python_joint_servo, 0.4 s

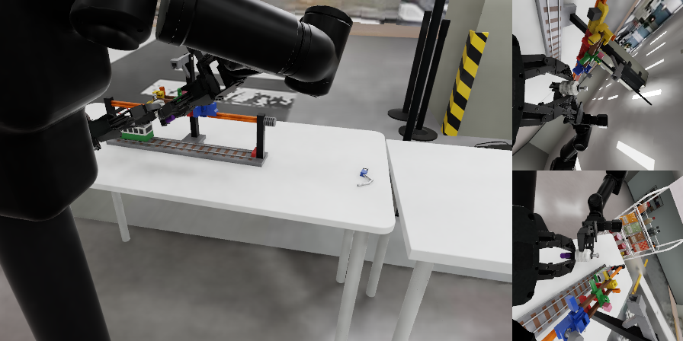R joints -53 -55 69 -106 -65 38 29, 445 -37 184, 11 80 -59, 90 -34 -28, 17. L joints -13 37 -59 -90 78 -21 -30, 455 -9 198, 56 -80 22, -72 -34 60, 35. Camera -420 -484 559, 84 19 -50, 22 -98 1
right.servo_j([-0.933, -0.953, 1.205, -1.849, -1.143, 0.662, 0.508])
right.gripper.move(0.017)
left.servo_j([-0.228, 0.649, -1.038, -1.563, 1.357, -0.374, -0.522])
left.gripper.move(0.035)

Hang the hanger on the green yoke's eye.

right.servo_j([-0.934, -0.954, 1.203, -1.854, -1.146, 0.667, 0.504])
right.gripper.move(0.030)
left.servo_j([-0.229, 0.647, -1.040, -1.558, 1.357, -0.375, -0.524])
left.gripper.move(0.000)
